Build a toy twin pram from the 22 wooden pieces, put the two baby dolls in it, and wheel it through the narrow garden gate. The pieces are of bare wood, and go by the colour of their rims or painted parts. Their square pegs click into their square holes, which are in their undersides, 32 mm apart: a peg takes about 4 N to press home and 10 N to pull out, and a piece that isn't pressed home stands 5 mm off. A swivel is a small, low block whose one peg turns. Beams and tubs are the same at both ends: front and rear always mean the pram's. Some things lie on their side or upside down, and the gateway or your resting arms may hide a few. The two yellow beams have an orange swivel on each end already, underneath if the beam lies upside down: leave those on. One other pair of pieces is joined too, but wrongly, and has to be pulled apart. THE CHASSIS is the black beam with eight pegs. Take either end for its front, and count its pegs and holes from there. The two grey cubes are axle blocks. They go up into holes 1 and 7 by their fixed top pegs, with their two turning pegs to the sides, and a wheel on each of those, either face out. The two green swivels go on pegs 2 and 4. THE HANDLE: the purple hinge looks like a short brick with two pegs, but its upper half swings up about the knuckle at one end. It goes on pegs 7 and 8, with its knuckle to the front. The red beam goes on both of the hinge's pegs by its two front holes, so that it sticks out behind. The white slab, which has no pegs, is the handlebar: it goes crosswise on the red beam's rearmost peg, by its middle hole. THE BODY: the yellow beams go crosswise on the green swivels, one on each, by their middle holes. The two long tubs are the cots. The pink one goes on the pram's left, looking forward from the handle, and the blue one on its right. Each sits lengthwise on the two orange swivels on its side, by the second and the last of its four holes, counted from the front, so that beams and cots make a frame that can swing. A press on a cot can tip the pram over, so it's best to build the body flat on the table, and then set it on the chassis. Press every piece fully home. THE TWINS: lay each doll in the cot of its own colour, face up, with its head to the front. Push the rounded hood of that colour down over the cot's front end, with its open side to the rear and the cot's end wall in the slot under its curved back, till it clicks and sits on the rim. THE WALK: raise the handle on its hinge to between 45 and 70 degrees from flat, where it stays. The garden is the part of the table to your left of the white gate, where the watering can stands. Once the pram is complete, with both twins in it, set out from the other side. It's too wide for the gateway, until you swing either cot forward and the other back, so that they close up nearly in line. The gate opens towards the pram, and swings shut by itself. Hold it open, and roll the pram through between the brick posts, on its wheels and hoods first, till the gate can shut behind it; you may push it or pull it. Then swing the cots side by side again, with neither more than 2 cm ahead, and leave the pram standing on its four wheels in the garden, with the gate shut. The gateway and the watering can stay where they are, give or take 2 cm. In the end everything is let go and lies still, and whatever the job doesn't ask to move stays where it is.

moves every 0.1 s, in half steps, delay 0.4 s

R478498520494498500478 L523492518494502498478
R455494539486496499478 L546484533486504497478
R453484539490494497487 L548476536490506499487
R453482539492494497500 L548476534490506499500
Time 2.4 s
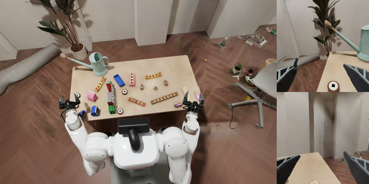C562 R598763388522500598598499478082e557766252 L357773389461520590592513537083e425774267

R449488544486494499500 L554480536484504497500
R440482552486492499500 L563470543484506497500
R461480535494494498500 L542476529490506499500
R459482533492494497500 L542480527488506499500
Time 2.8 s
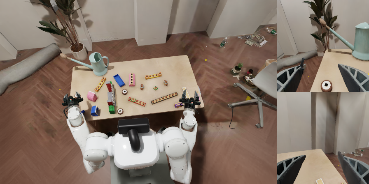C562 R591763394520510597598496480060e560768257 L365772395464530588593514534061e423774271

R451490539482494499500 L554482528482506497500
R438480548482492499500 L567470537480508497500
R459478533492494497500 L542478525488506497500
R457480533490492497500 L545492517478506500500e357412510
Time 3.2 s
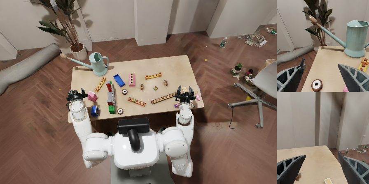C562 R582763402516520597599494485060e563771266 L374769400467541585594515529061e418773277

R449490536480492499500 L559490518472508500500
R443482544482492499500 L561486518472510500500e382388554
R441482544478490498500e599454601 L565486513466512498500e399380569
R435486541472488498500e652410613 L566486507460510497500e424382581
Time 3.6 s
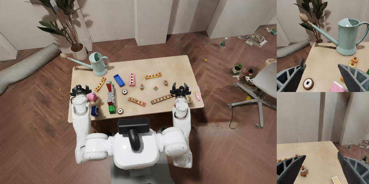C562 R572762408512532594599491490060e566773279 L384765406472550582596513524061e403765284

R458494527473490490500e642406593 L542488503472506500500e453414561
R458498523465490487500e624388609 L538490495472508500500e470424554
R458496521461488487500e595380621 L549494486466510496500
R461492517459488489500e570380617 L548490479464512493500
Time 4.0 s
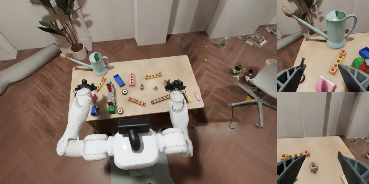C562 R562759415506542590600494496060e571771293 L396763409479564574598513516061e387750291

R469486514461488489500e544384607 L542492473464512493500e483414543
R478482504465488489500e530394586 L527496460464510495500
R486480499469490492500 L524502452464510495500
R489486489468490494500 L516506441464508495500
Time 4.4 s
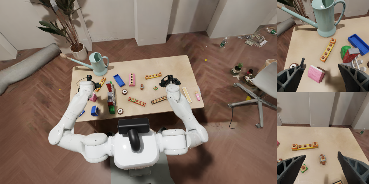C562 R549762418499565576599491508060e590753312 L408761406489582556599510504061e380731304

R491490483468490496500e519400538 L513508433464508495500
R502492472470490494500 L505512430466508498500
R510490467470490494500 L499514428468508498500e513342481
R511490483484494497500e514412505 L494512447478506498500e523350484
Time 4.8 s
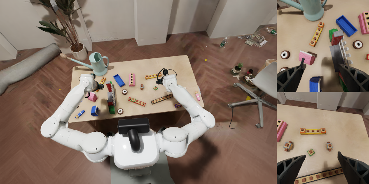C562 R543762415496584554598492520060e596733327 L415761396498594533600504494061e377713309

R521486482486498495500 L483506463486502501500e523384486
R514496467480496497500 L472502474490498501500e515422483
R514496469480494497500 L477502486496496504500
R515486491492498497500 L492502497
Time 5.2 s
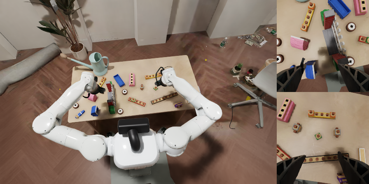C562 R542763409494593536595495529060e598714331 L420763386503598518599500487061e378695308

R516482497498498496500
R507494486494498498500
R509498485492498497500 Le508482501
R503496488494496500500e486446497 Le508478501
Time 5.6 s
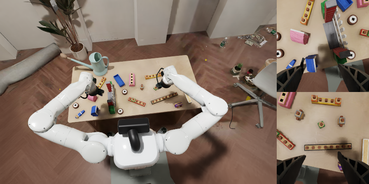C562 R543765402494597523594499533060e599699331 L416763383501599514599500489061e380684307

R509496491494498498500
R509494491494498496500
R507498488494498498500
R506498494
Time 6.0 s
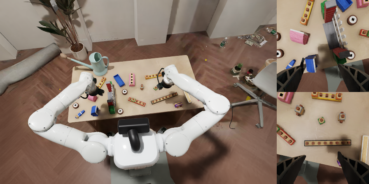C562 R544764399494598518594500535060e598689330 L417763383501599514599500489061e381682307

R504498498 Le508478499
Re494488500 Le508480501
Re494490500 L496500500
hold
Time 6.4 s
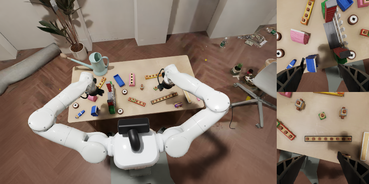C562 R546764396495599513593500536060e595681329 L417763383501599514599500489061e381681307

hold
hold
hold
hold
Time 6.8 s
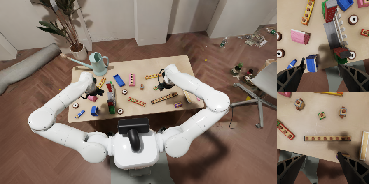C562 R546764396495599514593500536060e594680329 L416763383501599514599501489061e382679307

hold
hold
hold
L515508509504516502490
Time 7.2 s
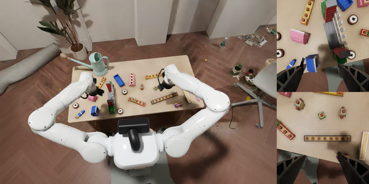C562 R546764396495599513593500536060e594680329 L417763383501599514599500489061e382679307

L533514518508532505490
L545520519506540504494
L545520521506540504500
L543520519508538507500
L543520519508536507500
L545520519508538507500e522492530
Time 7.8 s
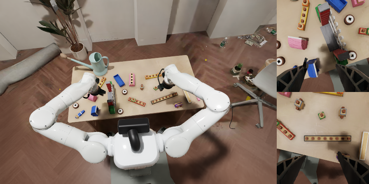C562 R546764396495599513593500536060e594680329 L421765387501598518596504471052e383681310

L543520519507538509500e528480532
L539522517507538511500
L541522519507536511500
L543522519507536511500
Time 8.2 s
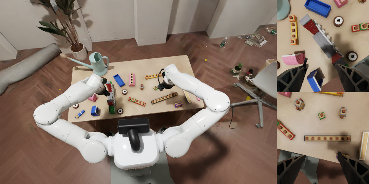C562 R546764396495599513593500536060e594680329 L429768391502597524586511450052e385681315

L543520521507538511500e546470535
L541522521507536513500e552466536
L532520522509536515500
L537522521507536513500
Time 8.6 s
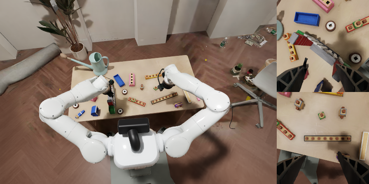C562 R546764396495599513593500536060e594680329 L437772396502596529568520429052e390679321

L537522521507534515500
L539522521507534515500
L539522521507536515500
L537522521509534515500
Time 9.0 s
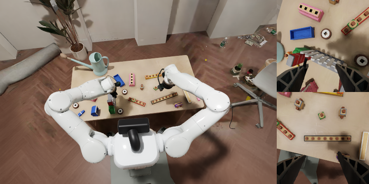C562 R546764396495599513593500536060e594680329 L445776401502594535544530416052e399674328

L539522521509534517500
L539522521507534517500
L538522523507534517500
L536522523509534517500
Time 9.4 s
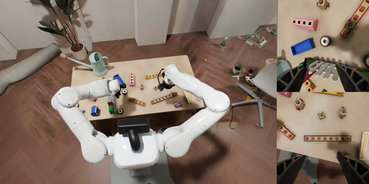C562 R546764396495599513593500536060e594680329 L454780406502591541515540410052e408674335

L539522521509534519500
L539522521509532519500
L538522523509532519500
L536522523509534519500
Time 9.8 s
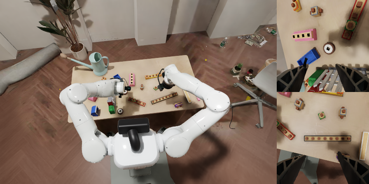C562 R546764396495599513593500536060e594680329 L462784411503589546487546412052e418674341

L536522523509532521500e545518519
L536522523509532521500e545520517
L542522523507532519500
L538520523509530521500
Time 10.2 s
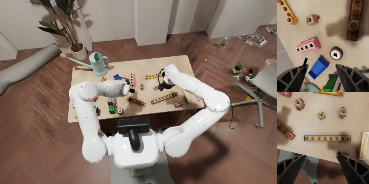C562 R546764396495599513593500536060e594680329 L470787415503586551463548421052e427675345

L536520525508530523500
L538522523508532523500
L538520525510530523500
L538522523508530523500
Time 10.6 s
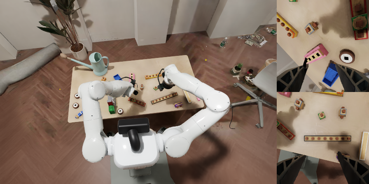C562 R546764396495599513593500536060e594680329 L478792421503583556436545437052e439679348

L538522523508530523500
L536520525510530525500e538534507
L538522523510530525500e532538506
L540524523508528523500
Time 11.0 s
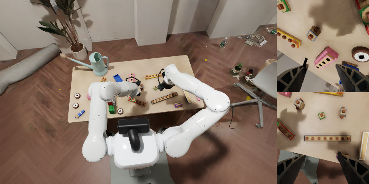C562 R546764396495599513593500536060e594680329 L487796425503580561417536457052e450683349

L540524523508528525500
L521514514505516514500
L515518511505514512500e500530506
L515522513507516517500e495538508
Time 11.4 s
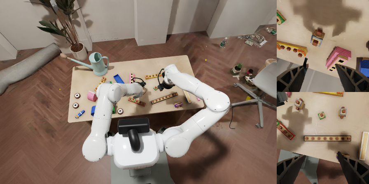C562 R546764396495599513593500536060e594680329 L493799430503576565406524476052e457688350

L520526507503514514500
L514514503502508506500
L504512502502506504500
L500516502502506506500e483522507
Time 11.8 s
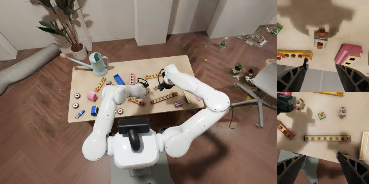C562 R546764396495599513593500536060e594680329 L498803433502573569401510493052e463695350

L502518500502506506500e479526509
L500518498502504502500
L500516498502506504500
L500518500502506504500
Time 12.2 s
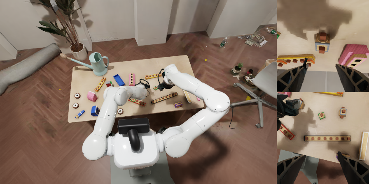C562 R546764396495599513593500536060e594680329 L500806434502572570400505498052e464699351

L502514500e488520505
L500508498e486514505
L498504498
hold
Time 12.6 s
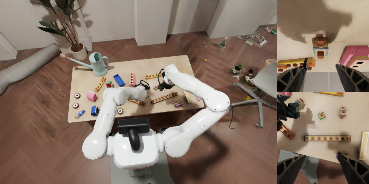C562 R546764396495599513593500536060e594680329 L500809434503571571400501503052e462702352

hold
hold
hold
hold
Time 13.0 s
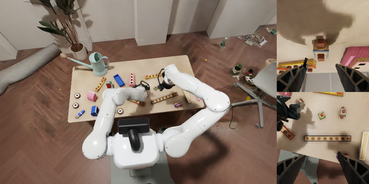C562 R546764396495599513593500536060e594680329 L500810434503571571400501504052e461705352

L502516500
L502530500500500502500
L504532500
L504526502e490534501
L502520502e484530503
L500518500
L502512502
L502512502
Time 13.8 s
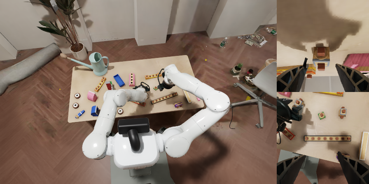C562 R546764396495599513593500536060e594680329 L501816434503570571400499504052e461710352

L502514502
L504514500e488520499
L502506500500502500460e488514501
L500502500498500498460
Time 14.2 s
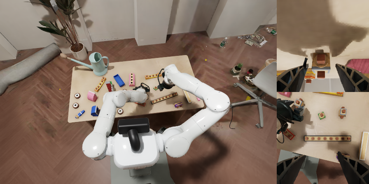C562 R546764396495599513593500536060e594680329 L500819434502571571400500503052e459715352

L500498500500500500462
L500498500500500500470
L502498500500500500470
L502498502500500500470
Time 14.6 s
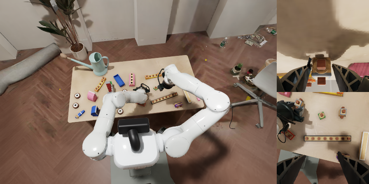C562 R546764396495599513593500536060e594680329 L501821434503571571400500504035e458717352

hold
hold
hold
hold
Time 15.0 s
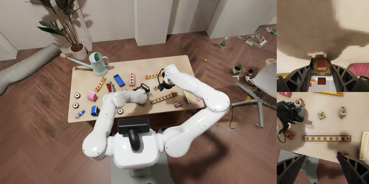C562 R546764396495599513593500536060e594680329 L501821434503571570400500504031e458717352

L498470500500494494490
L496442498501486486490
L476434494499478480490
L459444485498474476490
L447448480498472474490e417460506
L447450478498472472490e414466502
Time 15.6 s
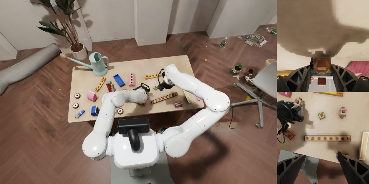C562 R546764396495599513593500536060e594680329 L500815434503570571400505499031e455713353

L447452478498472472490
L447452478498474474490
L447452478498474472490
L445454480500472472490
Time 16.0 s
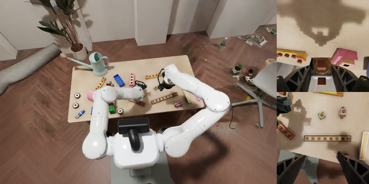C562 R546764396495599513593500536060e594680329 L492805432501570571404520482031e444704354

L443458480500472474490
L441462478500474474490
L465476485499484484490
L461482485499484484490
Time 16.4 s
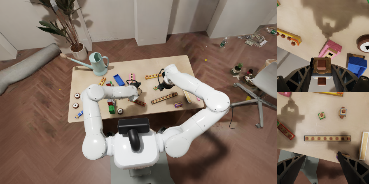C562 R546764396495599513593500536060e594680329 L480794428501571571417540461031e427698351

L449476480500478476490e428514467
L457484487499482484490e444514472
L461488483499482484490
L447484478500478478490
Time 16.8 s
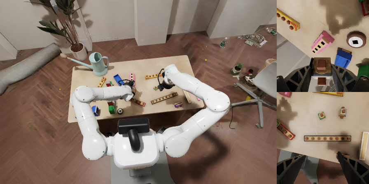C562 R546764396495599513593500536060e594680329 L471788424501571571430551450031e414697347

L455488485499484484490
L459490483499484484490
L447488478500476476490
L455494485499482484490
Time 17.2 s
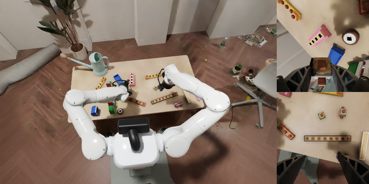C562 R546764396495599513593500536060e594680329 L462785422500571571444559442031e404699342

L457494483499484484490
L445492478500478478490
L453496485501482484490
L457496483501482484490
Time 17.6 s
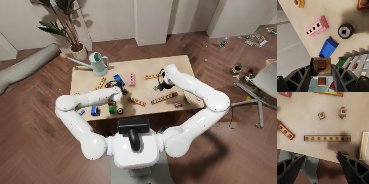C562 R546764396495599513593500536060e594680329 L451782419499571571462565434031e393701333

L445496478500476478490
L455498485499482484490
L457498485501484484490e473520454
L443498480502478478490
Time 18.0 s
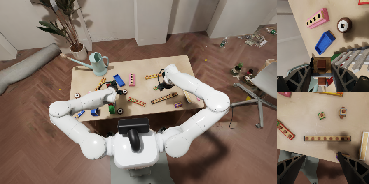C562 R546764396495599513593500536060e594680329 L443781416499571571477569431031e386704326

L453502483499482484490
L457500485499484484490
L445500480502478478490
L451502484501482486490
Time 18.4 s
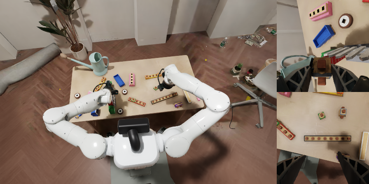C562 R546764396495599513593500536060e594680329 L431780412499571571500571429031e380707315

L457504483499484484490
L445502480500478476490
L449502484501482486490
L453502485501482486490
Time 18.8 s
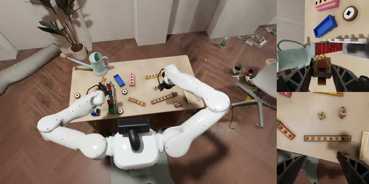C562 R546764396495599513593500536060e594680329 L422780409498571571517570431031e376709305

L443506480502476478490
L451504484501482486490
L451506484499482486490
L441508480500478478490
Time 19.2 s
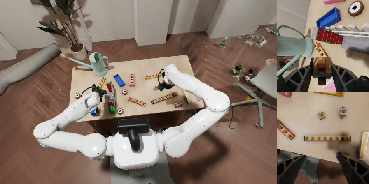C562 R546764396495599513593500536060e594680329 L414781406499571571535567434031e373709298

L447506484501482486490
L449508484501482486490
L443512480502476478490
L449510484501482486490
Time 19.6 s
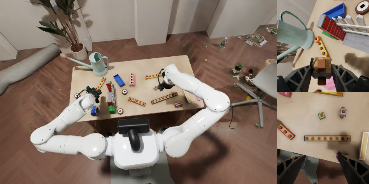C562 R546764396495599513593500536060e594680329 L403782402498571571553560441031e372709290

L451512482499482486490
L443516478500476478490
L447514482499482486490
L451518482499482486490
